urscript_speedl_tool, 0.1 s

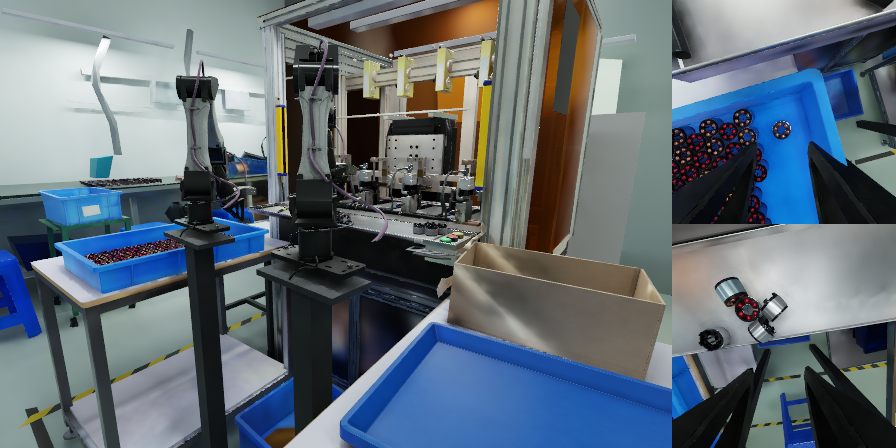R -14 145 1065, 15 98 15, 65 1 -76, 48. L -352 243 1265, 34 91 23, 56 -1 -83, 48. Camera 376, 0 21 98, 100 0 0

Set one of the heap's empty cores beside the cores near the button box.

speedl(in_tool([0.018, -0.135, 0.032, 0.02, 0.03, -0.21]), a=5) # right
rq_move(116) # right
speedl(in_tool([0.000, 0.000, 0.000, 0.00, 0.00, 0.00]), a=5) # left
rq_move(117) # left
